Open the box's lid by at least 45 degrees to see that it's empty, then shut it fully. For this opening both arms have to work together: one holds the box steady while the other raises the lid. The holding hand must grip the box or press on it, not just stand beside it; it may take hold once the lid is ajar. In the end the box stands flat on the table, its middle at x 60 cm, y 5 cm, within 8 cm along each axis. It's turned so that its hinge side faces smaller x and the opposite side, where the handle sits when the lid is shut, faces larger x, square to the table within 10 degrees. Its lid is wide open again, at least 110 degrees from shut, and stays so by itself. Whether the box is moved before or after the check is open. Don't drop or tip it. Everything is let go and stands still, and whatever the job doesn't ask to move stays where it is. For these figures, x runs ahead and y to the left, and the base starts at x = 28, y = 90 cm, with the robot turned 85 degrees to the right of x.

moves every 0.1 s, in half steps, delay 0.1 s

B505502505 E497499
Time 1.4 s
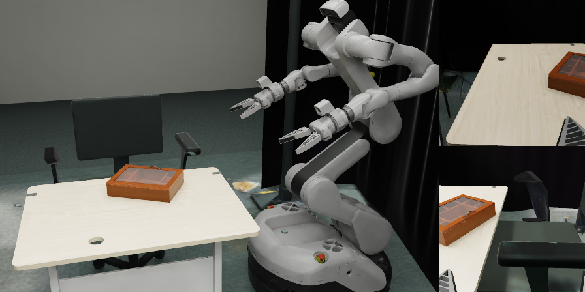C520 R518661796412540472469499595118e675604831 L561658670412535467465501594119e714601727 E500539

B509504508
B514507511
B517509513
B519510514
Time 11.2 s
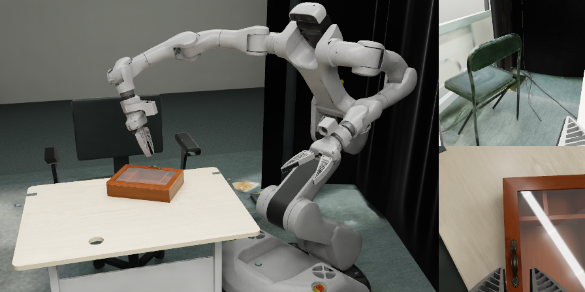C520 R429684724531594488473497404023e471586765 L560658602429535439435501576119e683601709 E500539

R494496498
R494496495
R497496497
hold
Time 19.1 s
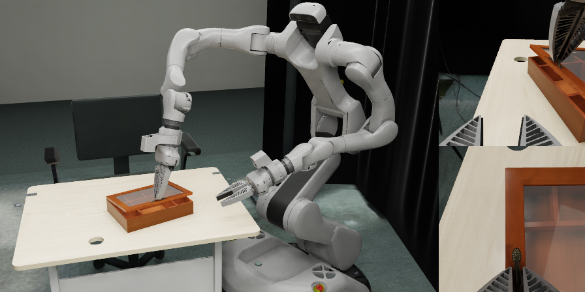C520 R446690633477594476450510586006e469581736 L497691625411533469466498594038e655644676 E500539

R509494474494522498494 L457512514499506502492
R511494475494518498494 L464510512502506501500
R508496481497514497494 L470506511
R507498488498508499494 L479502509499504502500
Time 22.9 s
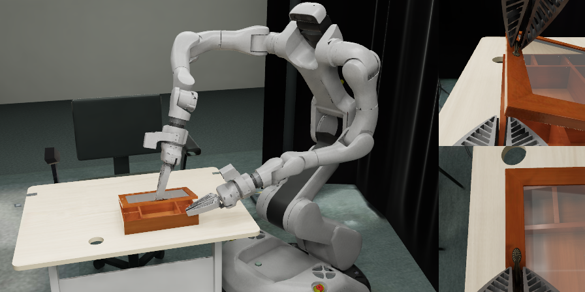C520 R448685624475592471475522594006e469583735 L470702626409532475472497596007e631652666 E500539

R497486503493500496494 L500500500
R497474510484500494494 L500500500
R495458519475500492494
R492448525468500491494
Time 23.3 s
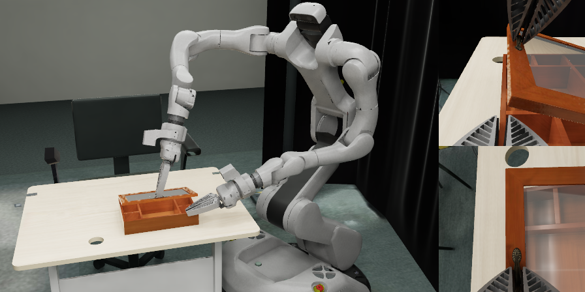C520 R447682625477591464475530592006e468583742 L470702626409532475472497596007e631652666 E500539

R490446531465500489494e510516626
R490448534465500489494e519522623
R489458541465502489494
R488458542466502490494
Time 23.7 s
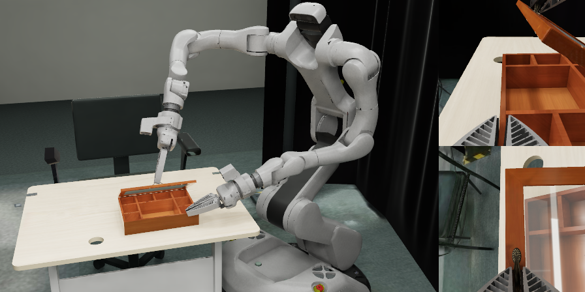C520 R446672630483581444478553582006e470585764 L470702626409532474472498596007e631652666 E500539

R491474529480502493494
R492480528481500495494
R493478528478500495494
R491478529480500493494
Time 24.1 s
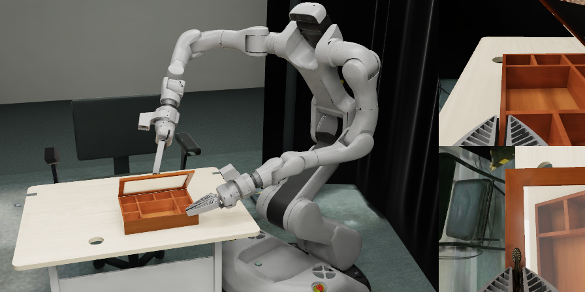C520 R444666636486571431481567572006e475587778 L470702626409532475472497596007e631652666 E500539

R495488519490500497494
R497490516491500498494
R497490516490500497494
R497490516490500497494
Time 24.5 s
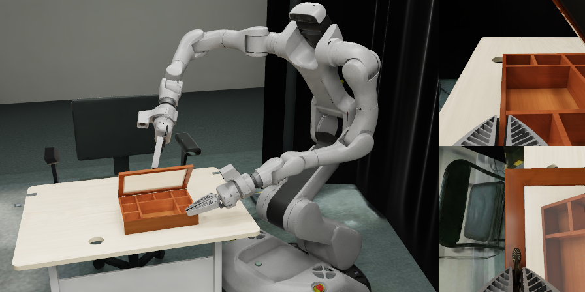C520 R443663640488564424483574565006e479587785 L470702626409532475472497596007e631652666 E500539

R497492513491500498494
R498494512491500498494
R498494512494500498494
R497494510494500498494
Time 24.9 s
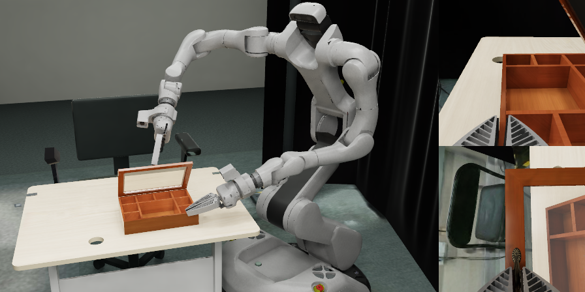C520 R443661642488560421484578561006e482588788 L470702626409532475472497596007e631652666 E500539

R497494510494500498494
R498496509
R499498504
hold
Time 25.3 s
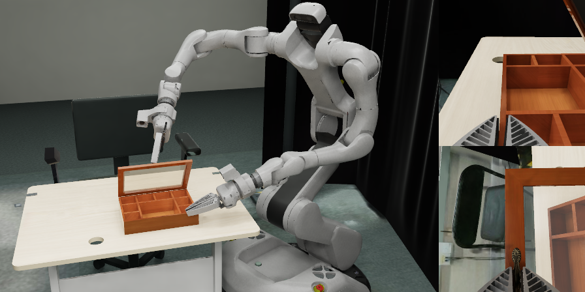C520 R442660643489557419485580558006e482588790 L470702626409532475472497596007e631652666 E500539

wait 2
R504510485509498502494 L500500497500500500520
R509520471520498507494 L501500498500500500520
R512530458532500509494 L506492500500500500517
R511536452538500511494 L512488502
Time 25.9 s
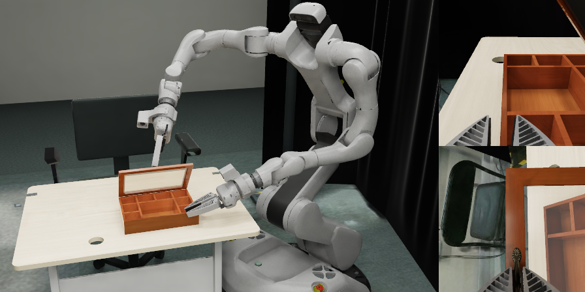C520 R443664640488565425483573566006e479587784 L470701626409532475472497596024e631652666 E500539

R514540449538500511494 L535484508
R512540448538500511494 L555480515
R511542452538500511494 L570486519
R510544454538498511494 L574496523
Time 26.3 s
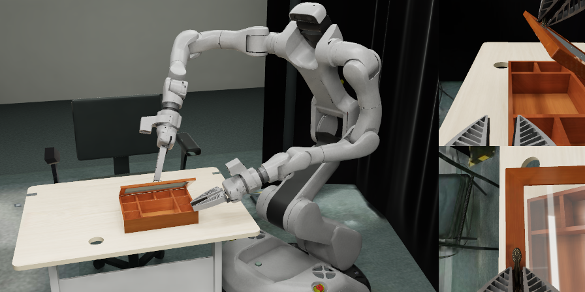C520 R446674632482582445479551583006e471586765 L477696628408531474472497596025e638651669 E500539

R510546456538498511494e491508365 L546500523505498504500
R509548458537500512494e505514360 L515494520507496511500
R512536473523500506494 L502496510505496507500
R513534482520500504494 L498492514508496512500
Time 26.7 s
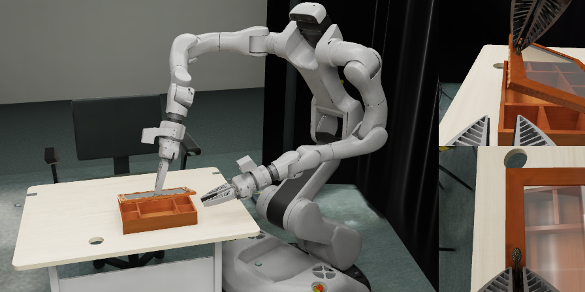C520 R447683625476591467475527593006e469587740 L484694631408528474471494596025e645649674 E500539

R505538488523500506494 L495486522511494517500
R507540488525500508494 L496490523511494517500
R509524492515500504494 L498496514507496511500
R508520494512500502494 L498496512505498509500
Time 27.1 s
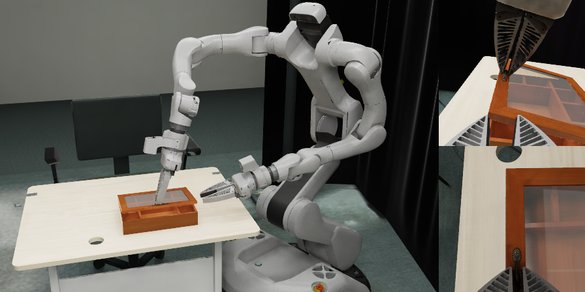C520 R448689623472594480475512596006e472588726 L483692634406520472469485594025e645648677 E500539

R504522498514500502494e517496454 L497494513505498509500
R503522500513500503494e517496454 L497494513506498508500
R501512496510498503494 L497496513505498507500
R500508494509500502494 L498496512505498507500
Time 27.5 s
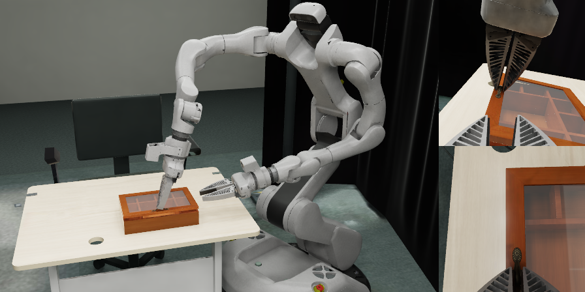C520 R448694623470595488474504597006e475589718 L482690636405515471469480593025e645648679 E500539

R500510497507500501494 L499498510505498504500
R503512500506500502494 L498498509505498504500
R502512501507500501494 L498498509503498505500
R502512501509502502494 L498498509503498505500
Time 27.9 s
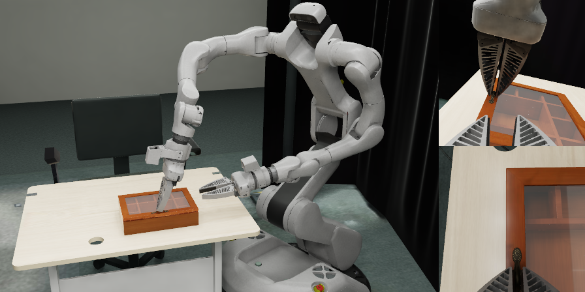C520 R448696622469595492474500596006e478590713 L482689638405512470468476592025e644648680 E500539

R502508501 L498500506
hold
R502504501
R502504504
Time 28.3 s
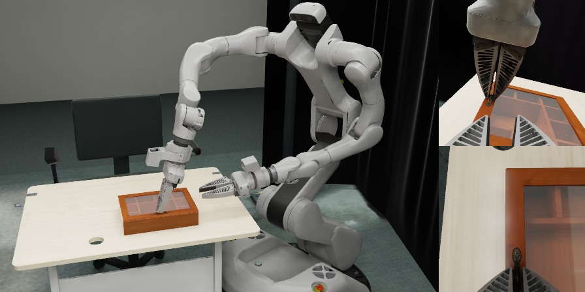C520 R448696621468595495474496597006e480590710 L482689638405511470468475591025e644648681 E500539

R502504504
R502504504
R502504504
R502504504
R502504504
R502504504
R502504504
R502504504
R502504504
R500486506490500497494 L499496504502500504500
R501470508480500493494 L498492509505498509500
R490448515470502493494 L495486519510496516500
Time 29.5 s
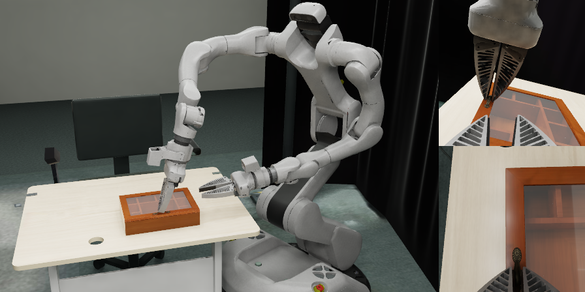C520 R450695622470595490473501596006e478589715 L482688639405509469468473591025e643648681 E500539

R483434517464502490494 L492480525513494522500
R481430523459504489494 L492478528513494524500
R480430527459504489494 L491478526512494523500
R477434533461504491494 L491478526513494522500
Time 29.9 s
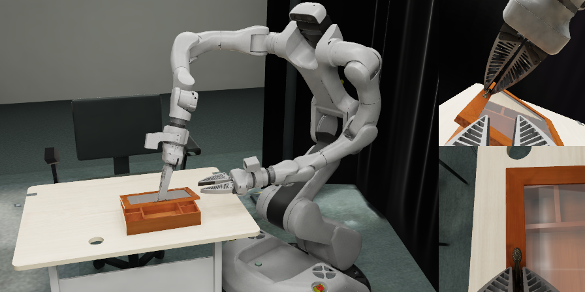C520 R450684624477591466474528593006e469584739 L480684643406498466469460587025e638649684 E500539

R476436538461504491494 L491478526515494523500
R477440543461504491494e522524639 L491478526513494524505e455510491
R479446547462502489494e535528632 L489476525512494523505e449510483
R481462557463502488494 L492478519510494522500
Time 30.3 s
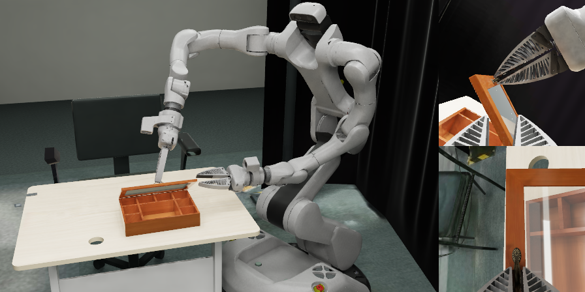C520 R447670629483579442477554581006e470585765 L478680649409487461473447580027e630650685 E500539

R481470560465502489494 L492478519510494522500
R485484542480504493494 L493484515506496515500
R489492532488504495494 L491482516507496516500e445504485
R494492526487500494494 L490480521512494520500e425500484
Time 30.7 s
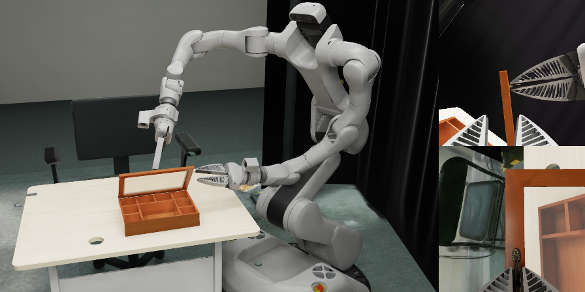C520 R444663637487567427482571568006e478588782 L477677653413478456477438575028e620651685 E500539

R495496519490500497494 L479480506505496512500
R494502510 L471482494
R496506505 L475488489
R496506505 L481496492e484502476
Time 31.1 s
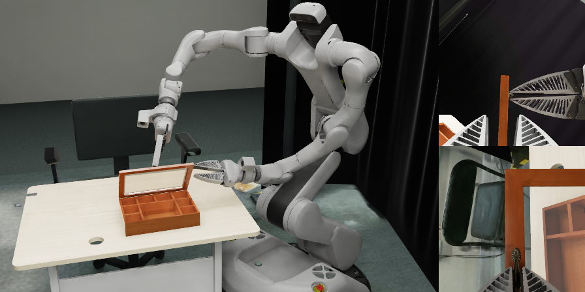C520 R444662640489562423483575563006e480588786 L474673654416474453480433572028e611651682 E500539

R496506505 L484498491e483504473
R496506505 L489498488
R496504505 L489496491
R497504503 L491498495
